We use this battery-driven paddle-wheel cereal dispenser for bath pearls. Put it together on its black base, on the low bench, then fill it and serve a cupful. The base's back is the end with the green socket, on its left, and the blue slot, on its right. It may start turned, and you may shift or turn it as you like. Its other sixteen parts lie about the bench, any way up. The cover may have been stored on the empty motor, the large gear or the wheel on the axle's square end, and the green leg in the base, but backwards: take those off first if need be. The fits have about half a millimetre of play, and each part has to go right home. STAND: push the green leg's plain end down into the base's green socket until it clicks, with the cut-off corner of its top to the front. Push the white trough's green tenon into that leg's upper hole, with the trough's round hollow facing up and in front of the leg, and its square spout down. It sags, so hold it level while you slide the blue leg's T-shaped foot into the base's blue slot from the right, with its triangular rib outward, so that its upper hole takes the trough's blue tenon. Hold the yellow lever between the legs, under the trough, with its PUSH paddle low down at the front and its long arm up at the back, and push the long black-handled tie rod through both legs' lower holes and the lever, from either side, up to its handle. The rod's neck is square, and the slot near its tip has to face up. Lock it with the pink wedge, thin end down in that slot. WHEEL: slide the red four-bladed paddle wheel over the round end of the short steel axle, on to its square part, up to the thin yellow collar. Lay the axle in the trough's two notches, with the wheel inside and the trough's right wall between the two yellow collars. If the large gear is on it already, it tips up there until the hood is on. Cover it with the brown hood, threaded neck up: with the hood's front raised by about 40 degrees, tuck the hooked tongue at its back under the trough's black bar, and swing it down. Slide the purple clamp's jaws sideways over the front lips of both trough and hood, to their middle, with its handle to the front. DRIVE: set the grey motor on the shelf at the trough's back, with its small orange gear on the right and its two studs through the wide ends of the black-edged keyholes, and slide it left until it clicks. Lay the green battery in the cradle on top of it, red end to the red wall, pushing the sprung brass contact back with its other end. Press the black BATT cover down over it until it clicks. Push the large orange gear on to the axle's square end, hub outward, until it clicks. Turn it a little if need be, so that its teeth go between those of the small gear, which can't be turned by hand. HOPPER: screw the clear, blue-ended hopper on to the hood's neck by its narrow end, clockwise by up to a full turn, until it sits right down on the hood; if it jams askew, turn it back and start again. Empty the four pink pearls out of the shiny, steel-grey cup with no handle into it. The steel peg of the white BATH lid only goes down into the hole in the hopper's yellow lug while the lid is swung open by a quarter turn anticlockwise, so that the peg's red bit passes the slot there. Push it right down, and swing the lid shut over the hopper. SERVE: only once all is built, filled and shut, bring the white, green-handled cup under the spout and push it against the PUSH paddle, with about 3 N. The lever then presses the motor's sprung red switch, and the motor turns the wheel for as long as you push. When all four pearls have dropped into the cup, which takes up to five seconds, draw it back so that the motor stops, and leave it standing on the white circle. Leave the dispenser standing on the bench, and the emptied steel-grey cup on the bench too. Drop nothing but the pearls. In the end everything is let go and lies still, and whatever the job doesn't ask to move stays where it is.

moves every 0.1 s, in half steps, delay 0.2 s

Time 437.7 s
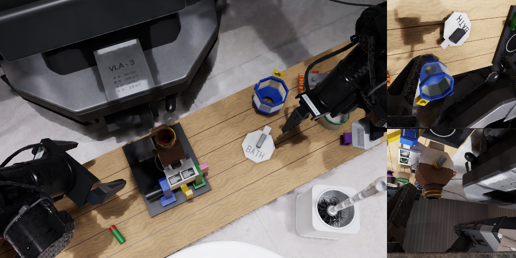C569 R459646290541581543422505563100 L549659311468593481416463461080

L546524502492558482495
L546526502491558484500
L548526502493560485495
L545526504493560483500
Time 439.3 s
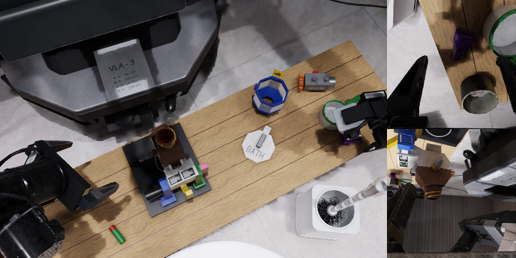C569 R458646289541579545425502566100 L584678314487599500487498599071

L509520499501512498500
L501516496
L498508493
L496504494
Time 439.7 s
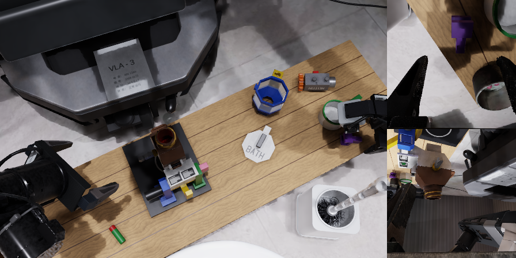C569 R458646289541579545425502566100 L588682315490599502504498600071

L495502496
L495502496
L494502498
hold
hold
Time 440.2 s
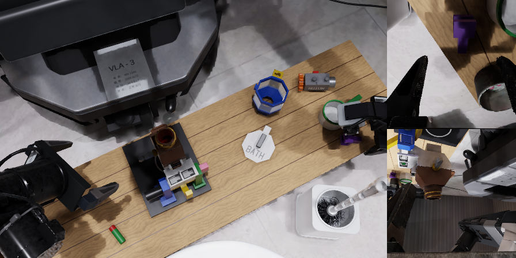C569 R458646289541579545425502566100 L588683314490600502504498600071

hold
L497514501499500502466
L495526502500500500466
L494530504500500500479
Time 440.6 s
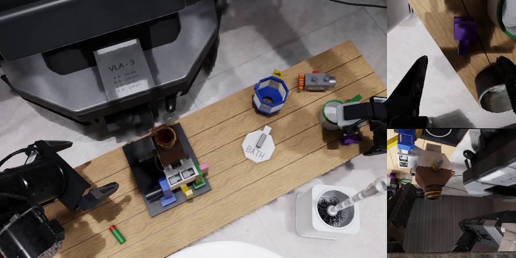C569 R458646289541579545425502566100 L587683314490599503504498600064

L496526501
L500520500
L501510498
L499510497
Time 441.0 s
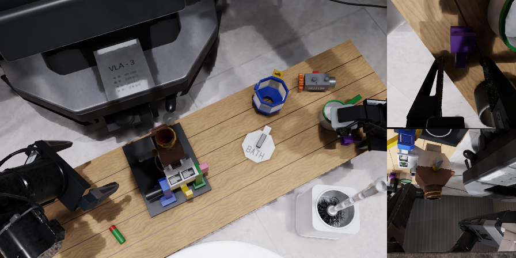C569 R458646289541579545425502566100 L586688315490599503504498600037

L501512498
L498516499
L500516500
L501510498
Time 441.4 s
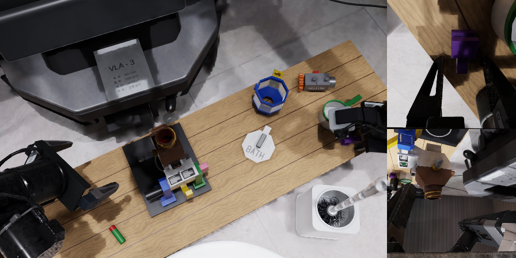C569 R458646289541579545425502566100 L586690315490599503504498600037

L501504496498500499463
L501500496498500499463
L501498498500502500478
L501498498500500500491
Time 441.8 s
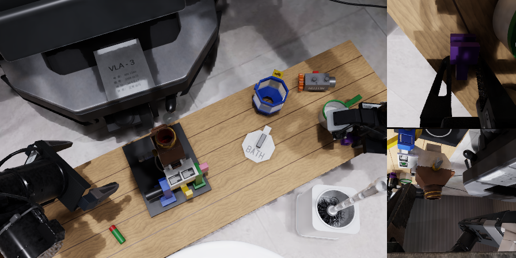C569 R458646289541579545425502566100 L586692315490599503504498600017

L501498498500500500491
L501498498500502500491
hold
hold
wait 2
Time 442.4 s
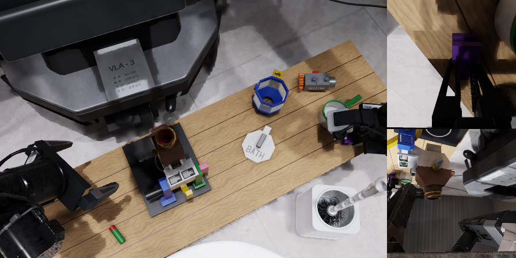C569 R458646289541579545425502566100 L586692315490599502504498600010

L499482502
L499464502
L497428501498494499491
L497404503498490499491
L477422515510466497491
L453452525518444496491
